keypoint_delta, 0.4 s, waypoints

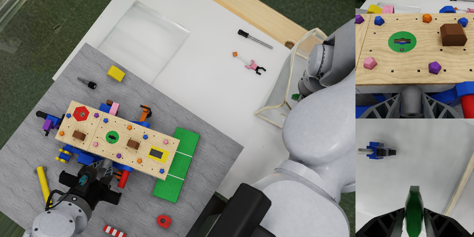R 340 1130 330, -1 100 -3, -19 -3 -98, 16. L -171 1009 123, 25 70 67, 94 0 -35, 20. Camera 1240, 0 97 23, 100 0 0

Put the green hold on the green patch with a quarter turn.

R498353505492500488495501519 L500500500481500507519500493
